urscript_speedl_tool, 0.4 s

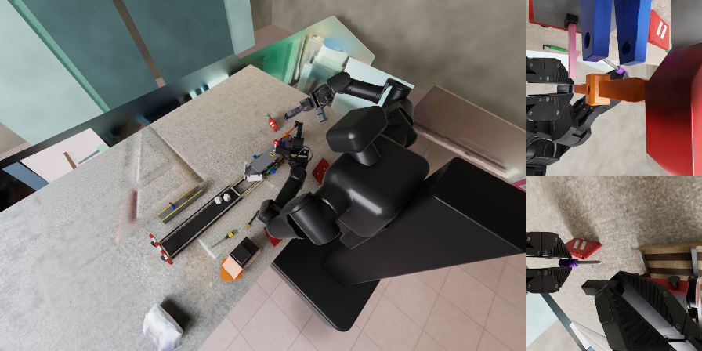R 132 865 939, -74 67 9, -58 -56 -60, 12. L 202 842 846, 19 0 98, 0 -100 0, 12. Camera 996, -1 85 52, 100 1 0

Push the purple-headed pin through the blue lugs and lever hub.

speedl(in_tool([0.054, 0.215, 0.097, 0.42, 0.56, -0.19]), a=5) # right
rq_move(255) # right
speedl(in_tool([0.000, 0.000, 0.000, 0.00, 0.00, 0.00]), a=5) # left
rq_move(255) # left
